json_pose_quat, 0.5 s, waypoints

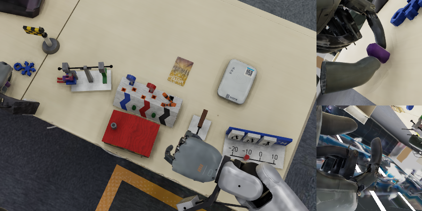R 325 33 241, 59 35 -73, -48 88 4, 25, tips -47 149 34, -12 174 84, -19 121 31, -40 123 35, -59 115 34. L 299 593 14, -9 31 -95, -97 -23 2, 19, tips 45 -120 84, 40 -146 118, 16 -111 61, -1 -116 67, -23 -112 66. Camera 140 -5 1228, 25 13 -96, 47 -88 0
{"right": {"position": [0.325, 0.033, 0.241], "rotation": [0.352, -0.224, 0.902, 0.108], "gripper": 0.025, "thumb": [-0.047, 0.149, 0.034], "index": [-0.012, 0.174, 0.084], "middle": [-0.019, 0.121, 0.031], "ring": [-0.040, 0.123, 0.035], "little": [-0.059, 0.115, 0.034]}, "left": {"position": [0.299, 0.593, 0.014], "rotation": [0.093, -0.773, 0.613, 0.134], "gripper": 0.019, "thumb": [0.045, -0.120, 0.084], "index": [0.040, -0.146, 0.118], "middle": [0.016, -0.111, 0.061], "ring": [-0.001, -0.116, 0.067], "little": [-0.023, -0.112, 0.066]}}

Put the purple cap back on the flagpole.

{"right": {"gripper": 0.026}, "left": {"position": [0.300, 0.593, 0.013], "gripper": 0.001, "thumb": [0.045, -0.121, 0.082], "index": [0.040, -0.144, 0.117]}}
